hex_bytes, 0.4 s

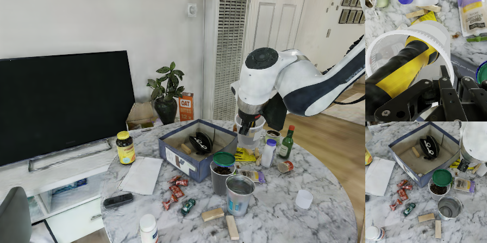R 237 353 627, 16 84 52, -45 53 -72, 10. Camera 601, -1 45 90, 100 2 0

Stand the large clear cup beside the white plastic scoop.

9628F27EE7D97E47F0E5B
